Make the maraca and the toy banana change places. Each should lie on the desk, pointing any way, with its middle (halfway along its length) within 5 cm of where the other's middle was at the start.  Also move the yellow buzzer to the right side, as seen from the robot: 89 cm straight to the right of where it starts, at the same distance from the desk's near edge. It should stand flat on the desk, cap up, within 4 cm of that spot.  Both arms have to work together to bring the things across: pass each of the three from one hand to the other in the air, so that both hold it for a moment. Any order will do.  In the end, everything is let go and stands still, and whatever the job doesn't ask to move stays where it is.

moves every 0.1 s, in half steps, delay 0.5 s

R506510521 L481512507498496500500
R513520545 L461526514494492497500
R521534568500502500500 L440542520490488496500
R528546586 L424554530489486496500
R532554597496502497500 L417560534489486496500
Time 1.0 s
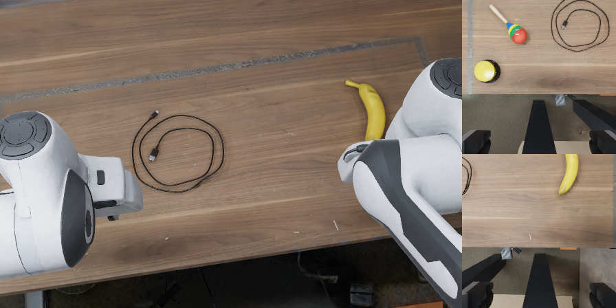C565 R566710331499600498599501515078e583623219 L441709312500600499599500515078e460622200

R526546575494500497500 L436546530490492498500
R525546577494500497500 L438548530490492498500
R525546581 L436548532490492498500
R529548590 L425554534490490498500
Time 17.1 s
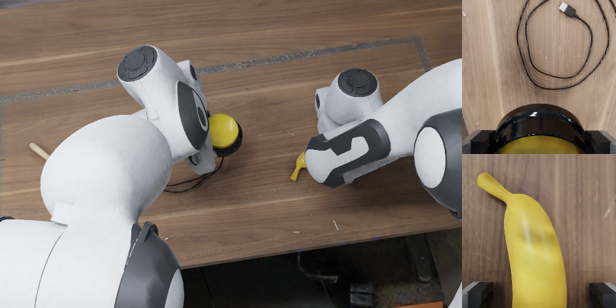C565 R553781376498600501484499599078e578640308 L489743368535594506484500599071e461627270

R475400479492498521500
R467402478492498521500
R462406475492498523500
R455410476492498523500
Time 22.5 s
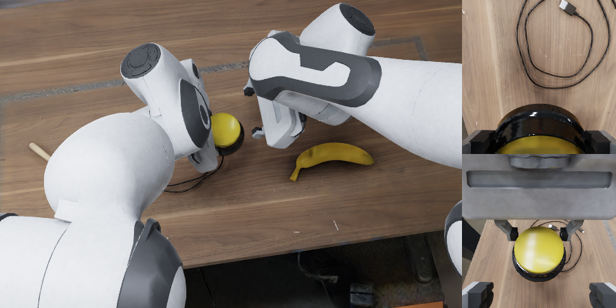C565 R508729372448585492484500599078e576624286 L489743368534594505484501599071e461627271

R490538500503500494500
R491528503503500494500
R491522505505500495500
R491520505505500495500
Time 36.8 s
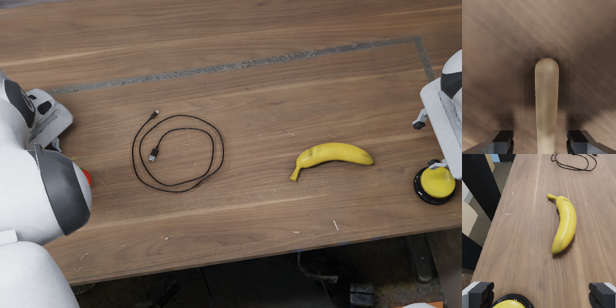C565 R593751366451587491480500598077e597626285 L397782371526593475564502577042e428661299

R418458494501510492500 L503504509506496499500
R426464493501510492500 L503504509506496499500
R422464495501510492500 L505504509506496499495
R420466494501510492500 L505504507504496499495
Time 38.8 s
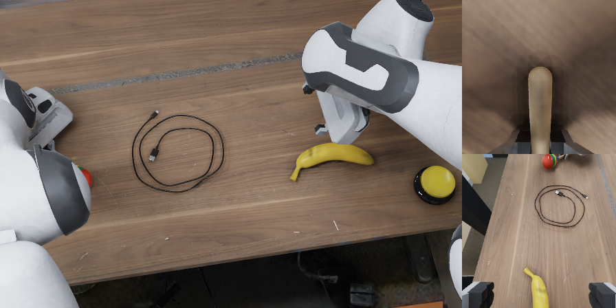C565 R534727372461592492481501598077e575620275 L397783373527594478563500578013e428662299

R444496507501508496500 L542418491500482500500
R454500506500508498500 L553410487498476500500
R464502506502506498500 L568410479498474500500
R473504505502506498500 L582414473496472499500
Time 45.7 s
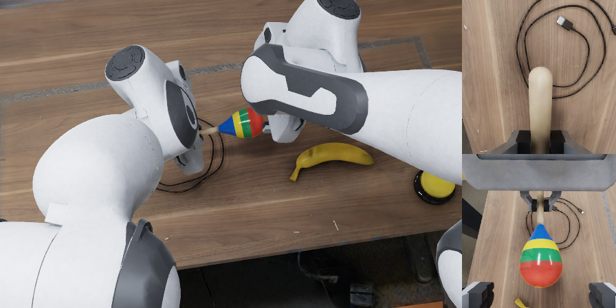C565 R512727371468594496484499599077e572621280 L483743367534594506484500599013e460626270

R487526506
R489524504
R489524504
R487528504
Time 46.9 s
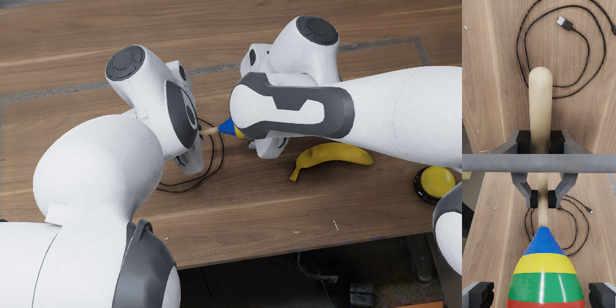C565 R507738370467594495484499599077e573625288 L483743367534594506484500599013e460626270

R495510505498502500495
R495510505498502500495
R495510505498500500490
R495510505498500500490
R495510505498500500490
R493510503498500500490
R493510503498500502495
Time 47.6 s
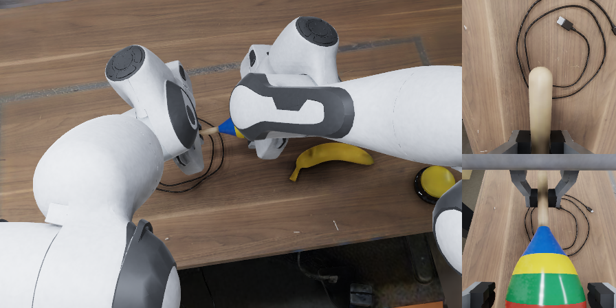C565 R507738370467594495484499599071e574625289 L483743367534594506484500599013e460626270

R493510503498500502495
R493510503498500502495
R493510503498500502505
R493510503
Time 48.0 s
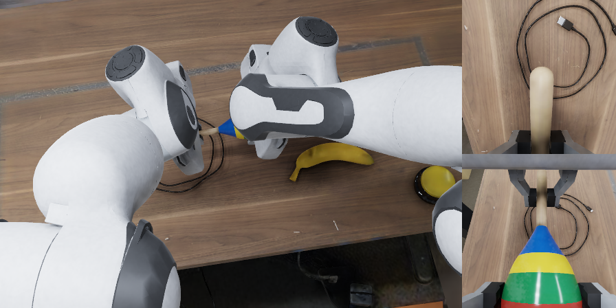C565 R507738370467594495484499599058e573625289 L483743367533594505484500599013e460626270

R495510505
R495510505
R497508506
R497508506 L504498503
R497508506 L504498503
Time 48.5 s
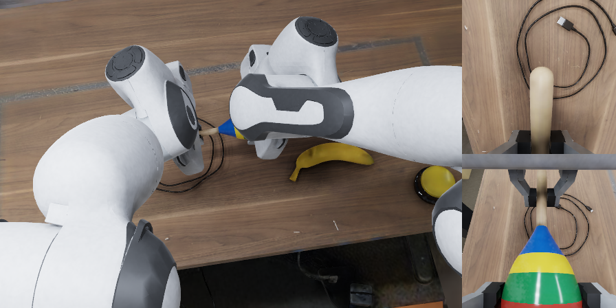C565 R507738370467594495484499599058e573625289 L483743367533594505484500599013e460626270

R497508506 L504498503500500498526
R497508506 L504498503500500498526
R497506506 L504498503500500498519
R497500506
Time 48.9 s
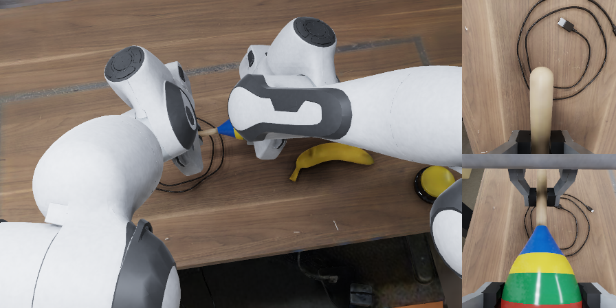C565 R506739370467594495484499599058e573626289 L483743367533594505484500599013e460626270

R497494506 L500506498
R497490506 L500508498
R497490506 L500508498
R517496509 L493490495498500498538
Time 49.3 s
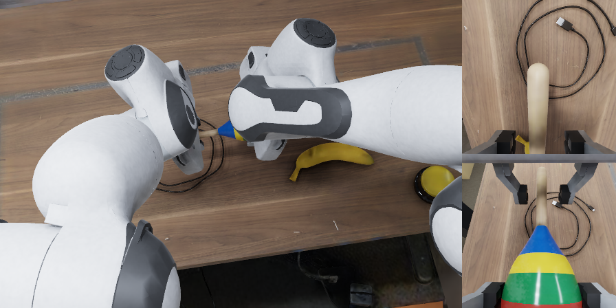C565 R507740370467594494484501599058e573626290 L483742367533594506484499599039e460626269

R536504512 L487474494498500498538
R564510519 L479462490499494496526
R583514524 L473454489499486496500
R595516526 L470454487499482494500
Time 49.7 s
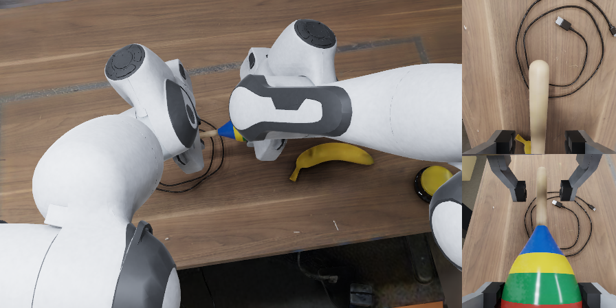C565 R507741371466594494485501599058e574627291 L483742367533594506484499599039e460626269

R599516525 L471460481499480494500
R598514523 L473466477499480492500
R594512522 L473470477499480492500
R571504514 L479478478499484494500
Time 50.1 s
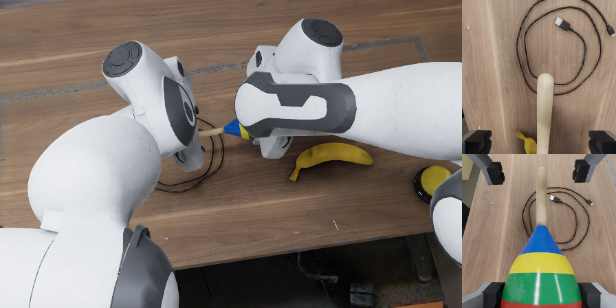C565 R513743373467594495486501599058e575627292 L482738368534594507482499598078e459625267

R571502514498494502500 L481482481499484494500
R572502518498494502500 L481484481499486494500
R581502526498494502500 L481484482499484494500
R569500524500494502500 L483488483501488496500
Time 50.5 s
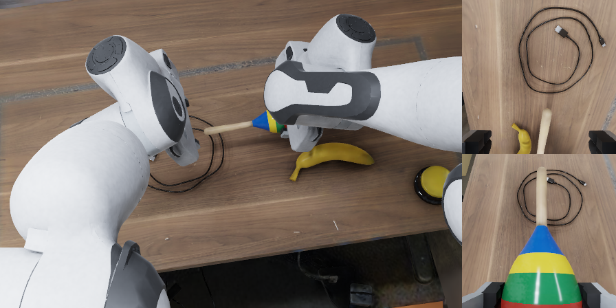C565 R527746378467594496487500599058e579628293 L479732367536592511473499596078e458622262

R573502527500492502500 L484490485501488496500
R576504529500492502500 L486490485501490496500
R584506533498492502500 L484492487501490496500
R568502528498492502500 L486496487500492498500
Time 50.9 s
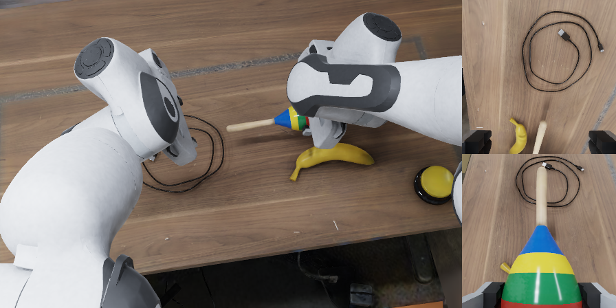C565 R538749381467594496487500599058e582629295 L477728366538592514466500594078e457621259

R570504530498492502500 L488500490500494498500
R574506531500492502500 L490502490
R581508534500492502500 L491504490
R568504528500492502500 L491504492
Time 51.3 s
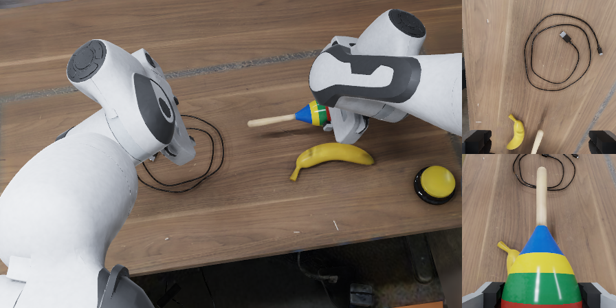C565 R549751385467594496488500599058e586630296 L476726365539591516462500593078e457620256

R572506531500492502500 L491504492
R573508533500492502500 L491504492
R581512536500492502500 L491504492
R566508530497494504500 L491504492
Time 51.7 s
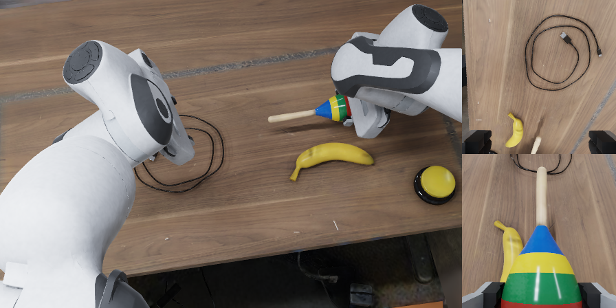C565 R560753389467594496487500599058e590633299 L476726365539591516461500592078e457620255

R568514532497494504500 L491504492
R569518534499494504500 L493502495
R577522538500492502500 L496502499
R562514531499492504500
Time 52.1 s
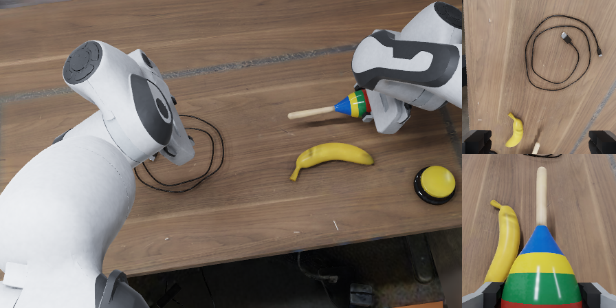C565 R571757393468595496487500599058e594636302 L476726365539591516461500592078e456620255

R562522531499492504500
R560530531499492504500
R552528527500494502500
R545536524499494504500
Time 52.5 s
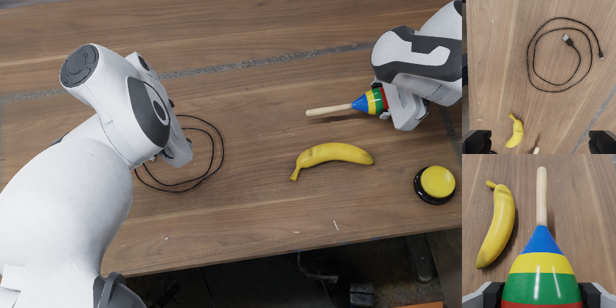C565 R581761397468594495487501599058e598641305 L475726364539590516460501592078e456620255

R535542522501494504500
R523538518501494504500
R515534517502494502500
R511528516504494503500
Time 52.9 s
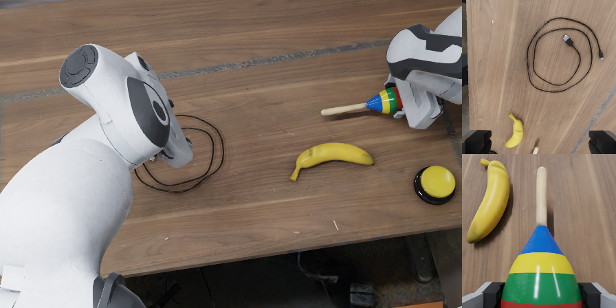C565 R590767400468594495487501599058e602646309 L475726364539590516460501591078e456620255

R509522516504494501500
R507508515504494501500
R508506512504494501500
R507506509504494501500
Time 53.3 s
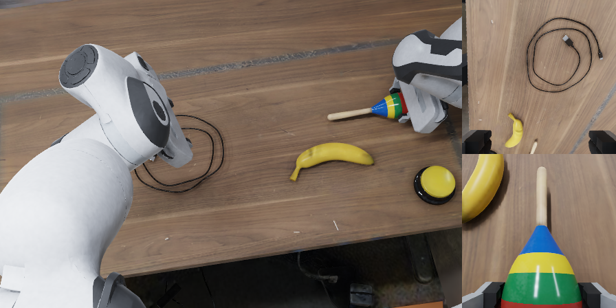C565 R593776401466594493487503599058e605652313 L475726364539590517459501591078e456620255

R507506509504494501500
R507506509504494501521
R507506509504494501521
R507506509504494501515
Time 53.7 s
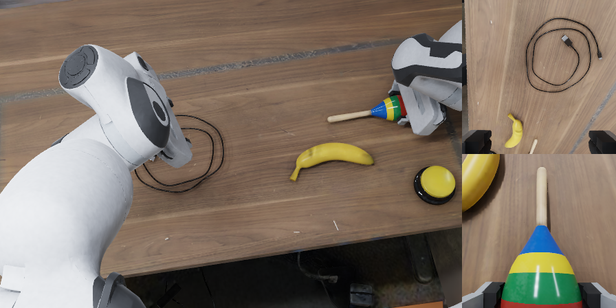C565 R593778402466594493487502599058e606654314 L475726364539590517460500592078e456620255

R506498511504494501500
R506490511
R507486509
R505484507
R505484507
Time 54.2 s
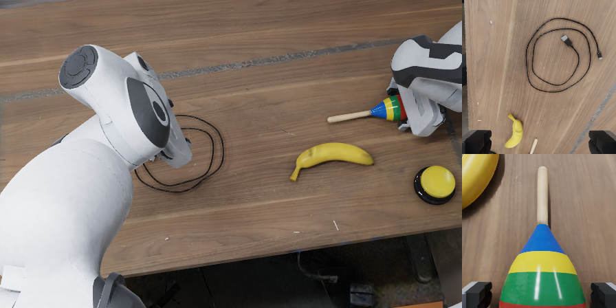C565 R593780401466594493486502599080e606655315 L475726364539590517460500592078e456620255

R510466504
R512446500
R505422485
R496402465500500502500
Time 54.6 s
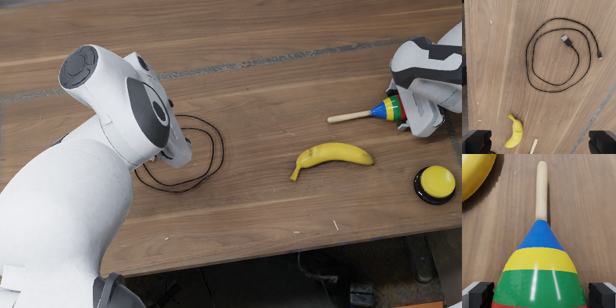C565 R594780402466594493485502599077e606656315 L475726364539590517460500592078e456620255

R486392451
R466398429497508506500
R452410413497514508500
R440422402497520508500
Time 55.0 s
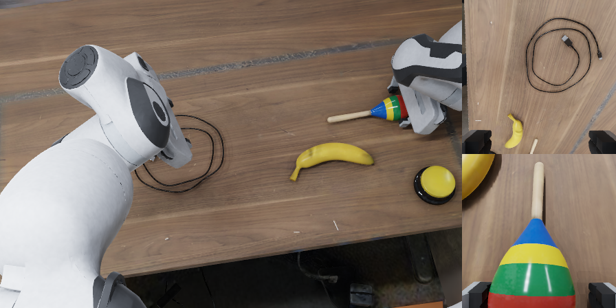C565 R595778404467594495485500599077e606654314 L475726364539590517460500592078e456620255

R452440415497518506500
R450452412497520504500
R450462414497522504500
R448466414497522504500
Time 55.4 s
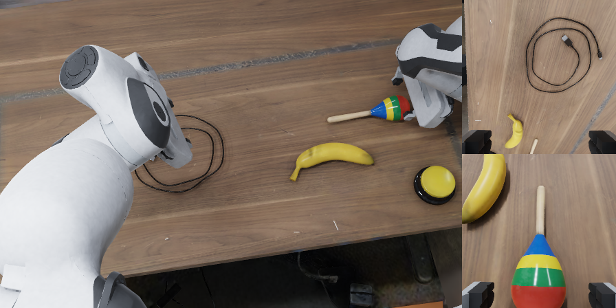C565 R592766400465594496486499599077e604646309 L475726364539590517460500592078e456620255

R462472428498518502500
R466476435500516502500
R473480443500516502500
R475482447500514502500
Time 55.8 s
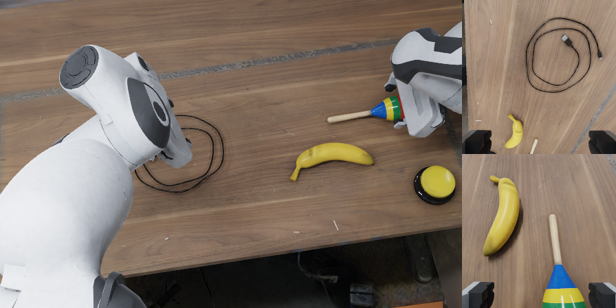C565 R584761391461592498494500600077e601638302 L475726364539590517460500592078e456620255

R478484450498512502500
R481484454500512500500
R488484463500510500500
R492488466500508500500
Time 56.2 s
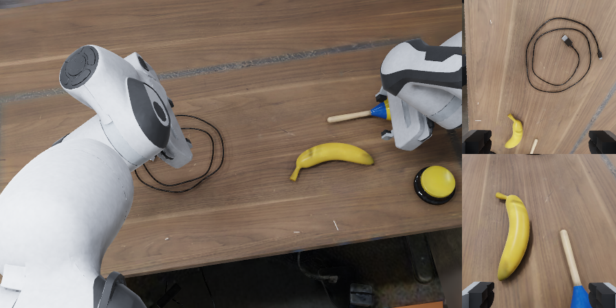C565 R578759385459591500500500600077e598634298 L475726364539590517460500592078e456620255

R491492468500508500500
R491496468500508500500
R489498468500508500500
R491496470500508500500
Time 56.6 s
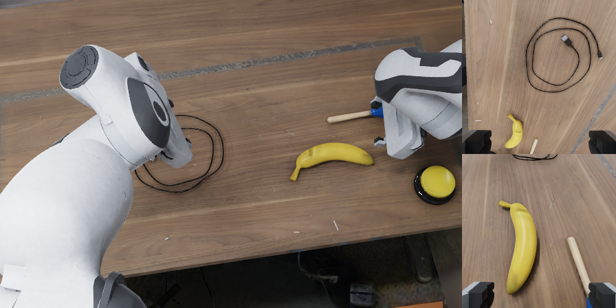C565 R574759381458591501504500600077e597632296 L475726364539590517460500592078e456620255

R494492475500506500500
R498490477
R499488480
R501486482
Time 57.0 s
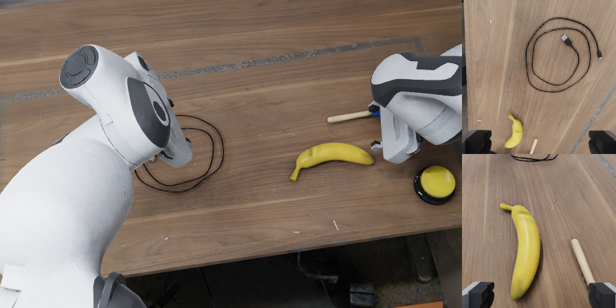C565 R573760379458591502506500600077e597632295 L475726364539590517460500592078e456620255

R501486482
R501486482
R501486482
R501486482
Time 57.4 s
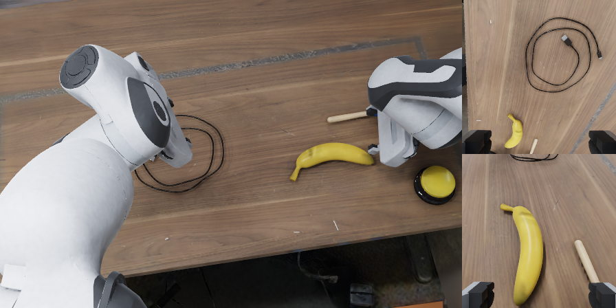C565 R572761378458591503507500600077e596631295 L475726364539590517460500592078e456620255

R501488482
R500490486
R499494492
R499498496
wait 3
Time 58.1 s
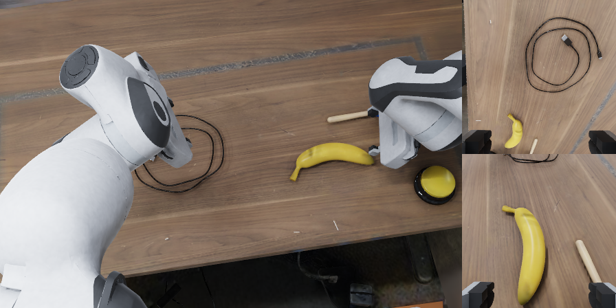C565 R572759376458591503508500600077e596630293 L475726364539590517460500592078e456620255

R492520497500502500495
R485536493500504500495
R473562493500506502495
R460584495498508502500
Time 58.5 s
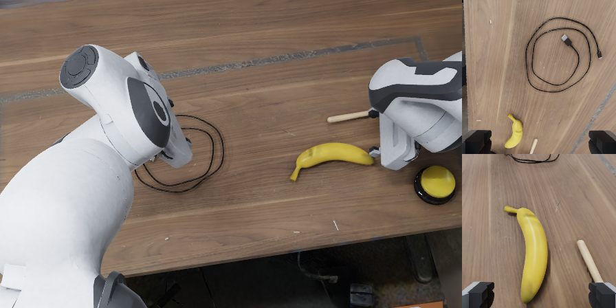C565 R572759376458591503508500600077e595630293 L475726364539590517460500592078e456620255

R463578502498506502500
R461580505
R464580510
R467576513
R471576517
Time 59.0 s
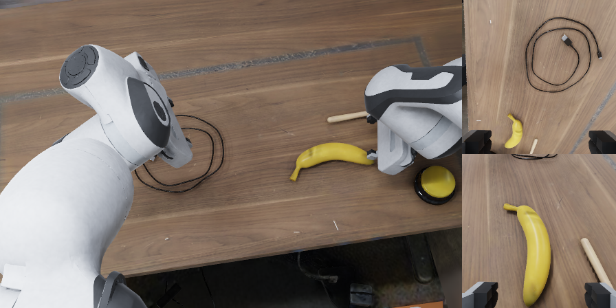C565 R571764374459591505511499599070e596631295 L475726364539590517460500592078e456620255

R474568520
R478560523
R484546522
R490534521
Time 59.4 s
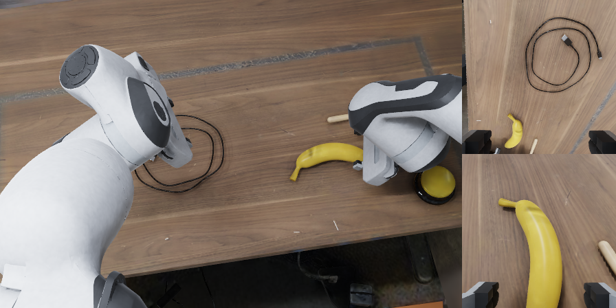C565 R565773372459591505512500599069e598637301 L475726364539590517460500592078e456620255

R495524519
R499518518
R499516516
R498516514
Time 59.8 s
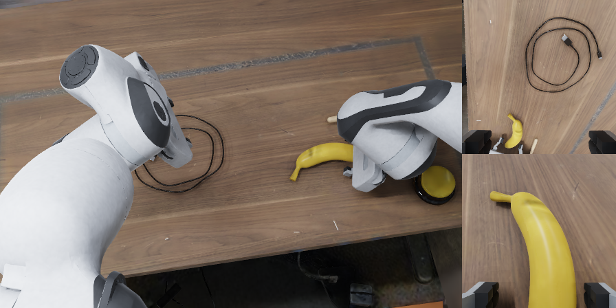C565 R562780373458591505512500599069e599642306 L475726364539590517460500592078e456620255

R496514510498500500495
R497514508498500500495
R497512508498500500490
R497512508498500500490
